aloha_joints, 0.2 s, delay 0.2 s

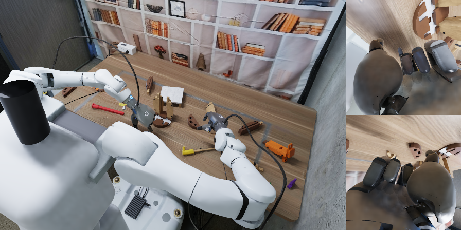R joints -60 -87 -30 -114 5 4 -8, 490 -235 102, 9 43 -90, -99 11 -5, 53, tips -67 -133 233, -64 -198 232, -28 -136 138, -7 -141 132, 7 -152 120. L joints 12 56 69 -118 52 -37 -29, 360 40 49, 19 24 -95, 36 -92 -16, 47, tips -69 138 222, -69 197 222, -32 148 126, -15 158 120, 5 162 111. Camera -231 -439 965, 60 31 -73, 46 -89 0
[0.215, 0.971, 1.197, -2.058, 0.910, -0.646, -0.503, 0.50, -0.069, 0.138, 0.222, -0.069, 0.197, 0.222, -0.032, 0.148, 0.126, -0.015, 0.158, 0.120, 0.005, 0.162, 0.111, -1.043, -1.523, -0.522, -1.982, 0.090, 0.066, -0.135, 0.56, -0.067, -0.133, 0.233, -0.064, -0.198, 0.232, -0.028, -0.136, 0.138, -0.007, -0.141, 0.132, 0.007, -0.152, 0.120]

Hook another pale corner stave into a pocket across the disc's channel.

[0.215, 0.971, 1.197, -2.058, 0.910, -0.646, -0.503, 0.52, -0.069, 0.139, 0.222, -0.069, 0.197, 0.222, -0.032, 0.148, 0.126, -0.015, 0.158, 0.120, 0.005, 0.162, 0.111, -1.601, -1.539, 0.076, -1.859, 0.000, 0.164, -0.059, 0.59, -0.067, -0.133, 0.233, -0.064, -0.197, 0.232, -0.028, -0.136, 0.138, -0.007, -0.141, 0.132, 0.007, -0.152, 0.120]
